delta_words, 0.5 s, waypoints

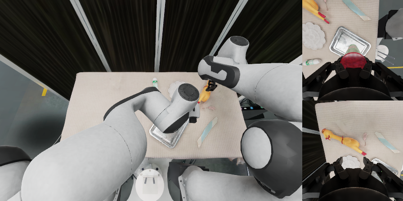R 342 704 412, 1 100 0, -7 0 -100, 72. L 115 697 184, -1 100 -2, -6 -2 -100, 66. Camera 882, 0 92 40, 100 0 0

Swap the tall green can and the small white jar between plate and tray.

R left 2 near 1 tipaway 0 open 1 L left 1 down 4 away 4 tipaway 1 ccw 1 close 40
